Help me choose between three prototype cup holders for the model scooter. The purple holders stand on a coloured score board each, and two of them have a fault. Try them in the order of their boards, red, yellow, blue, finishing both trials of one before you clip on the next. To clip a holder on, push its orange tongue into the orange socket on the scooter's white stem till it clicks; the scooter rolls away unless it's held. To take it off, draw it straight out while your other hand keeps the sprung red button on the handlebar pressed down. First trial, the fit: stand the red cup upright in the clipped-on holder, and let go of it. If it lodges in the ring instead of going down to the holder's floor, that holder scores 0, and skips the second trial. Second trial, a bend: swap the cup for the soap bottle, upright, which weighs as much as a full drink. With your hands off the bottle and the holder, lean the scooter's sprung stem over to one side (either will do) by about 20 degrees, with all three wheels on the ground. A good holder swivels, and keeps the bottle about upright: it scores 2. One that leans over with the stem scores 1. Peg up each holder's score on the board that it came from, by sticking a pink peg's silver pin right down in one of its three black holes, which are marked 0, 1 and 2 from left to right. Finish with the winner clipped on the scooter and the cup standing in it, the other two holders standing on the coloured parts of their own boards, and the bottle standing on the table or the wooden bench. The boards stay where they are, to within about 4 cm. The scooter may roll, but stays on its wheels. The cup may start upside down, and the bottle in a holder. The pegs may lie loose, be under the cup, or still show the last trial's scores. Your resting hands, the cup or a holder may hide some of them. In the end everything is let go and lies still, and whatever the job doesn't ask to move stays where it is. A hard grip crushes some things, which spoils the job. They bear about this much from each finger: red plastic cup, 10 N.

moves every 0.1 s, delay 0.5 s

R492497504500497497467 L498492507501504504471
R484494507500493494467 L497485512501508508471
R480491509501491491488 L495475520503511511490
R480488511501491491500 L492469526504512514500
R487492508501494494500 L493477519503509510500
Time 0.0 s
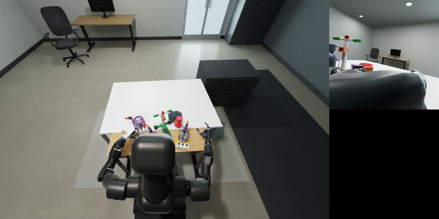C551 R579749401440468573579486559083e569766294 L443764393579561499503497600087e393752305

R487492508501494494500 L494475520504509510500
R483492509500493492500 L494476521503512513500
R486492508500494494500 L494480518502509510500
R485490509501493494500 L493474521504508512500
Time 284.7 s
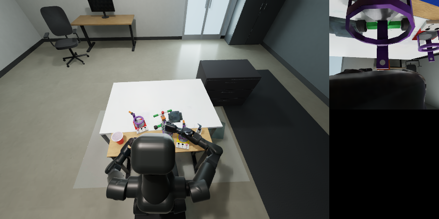C551 R501739405469555578407499464057e586724334 L476779367531587462578499562031e404755313

L497478505
L497472508
L497468511
L498478507
L499488504
L500494501
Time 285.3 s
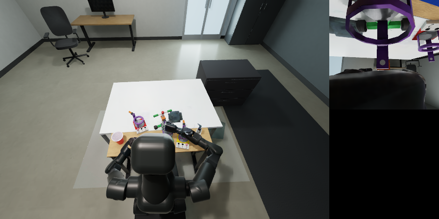C551 R501739405469555578407499464057e586724334 L476776367531586459578501562032e404754315

L499496500
L499496500
L499496500
L500497500
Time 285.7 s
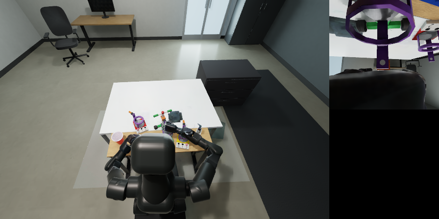C551 R501739405469555578407499464057e586724334 L476770370531587461578500562032e403751318

hold
hold
hold
hold
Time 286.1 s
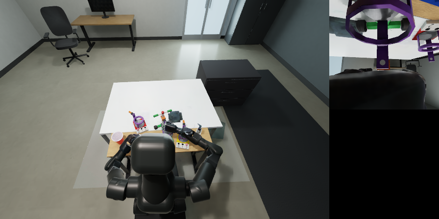C551 R501739405469555578407499464057e586724334 L475769370531587461578500562032e403751318

L500487503501500501500
L501474507
L503459519505499501465
L505452529508499503465
L507448533509499503490e500462539
L508446535509499503500e500456540
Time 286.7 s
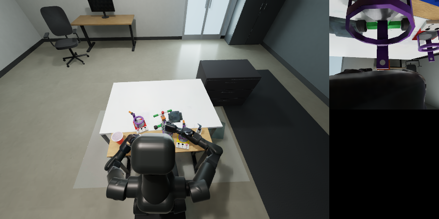C551 R501739405469555578407499464057e586724334 L475768369530586460578501562032e403750320

L506447535508499504500
L506447535508498504500
L509449536508499504500
L511452538508499504500
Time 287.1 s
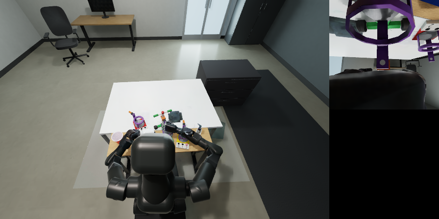C551 R501739405469555578407499464057e586724334 L477752377529589465577500563000e404742329

L513463537507499504500e514458526
L516473534507499504500e516463522
L515479533507499503500
L516484533506499503500
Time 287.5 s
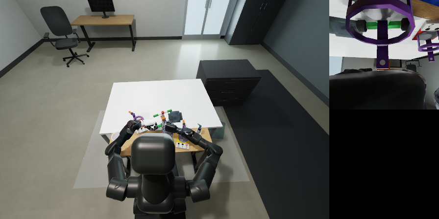C551 R501739405469555578407499464057e586724334 L479733390526593475576497565000e407727342

L518489534506499503500
L519491532505500503500
L514494521503500501500
L512495517503500501500
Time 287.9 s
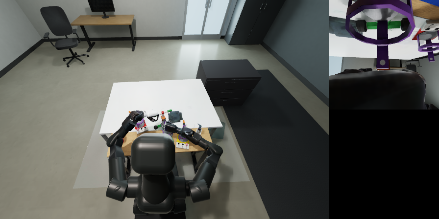C551 R501739405469555578407499464057e586724334 L484722403521596483575495566000e413713351

L510496517504500502500
L510498516503499502500
L510497513
L509498511
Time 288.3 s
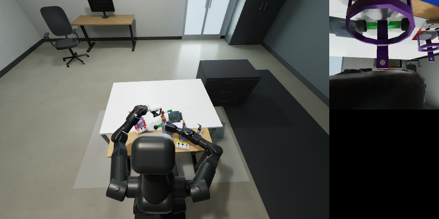C551 R501739405469555578407499464057e586724334 L490719415519598489574494567000e422706355

L507498509502500501500
L506498508
L506499508
L505499508502500501500
